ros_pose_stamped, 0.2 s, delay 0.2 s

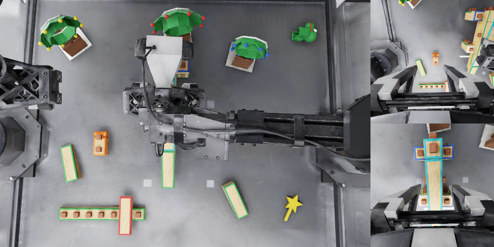R 115 24 152, 41 2 -91, 0 -100 -2, 56. L 80 233 292, 12 0 -99, 0 -100 0, 52. Camera -7 -11 712, 9 -1 -100, 2 -100 1
right_pose: {position: {x: 0.1149, y: 0.0244, z: 0.1515}, orientation: {x: -0.978, y: 0.000, z: -0.211, w: 0.009}}
right_gripper: {position: 0.0557}
left_pose: {position: {x: 0.0804, y: 0.2328, z: 0.2916}, orientation: {x: -0.998, y: -0.002, z: -0.062, w: 0.000}}
left_gripper: {position: 0.0518}

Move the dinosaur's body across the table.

right_pose: {position: {x: 0.1149, y: 0.0248, z: 0.1402}, orientation: {x: -0.978, y: -0.004, z: -0.211, w: -0.001}}
right_gripper: {position: 0.0523}
left_gripper: {position: 0.0522}
